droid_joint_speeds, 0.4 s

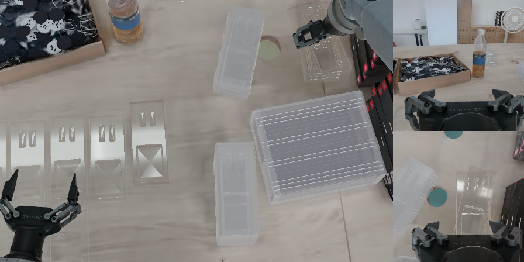R joints 36 64 -120 58 130 -41 -6, 660 -309 114, 23 7 -97, 23 -97 -1, 89. L joints 110 -73 -34 -128 -16 14 -1, 413 220 171, 94 -15 -30, -15 -99 2, 102. Camera 89 -21 1276, 32 -2 -95, -8 -100 0

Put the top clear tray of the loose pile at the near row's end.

[-0.18, 0.22, -0.25, -0.41, 0.06, 0.01, -0.32, 0.17, 0.00, 0.00, 0.00, 0.00, 0.00, 0.00, 0.00, 0.00]
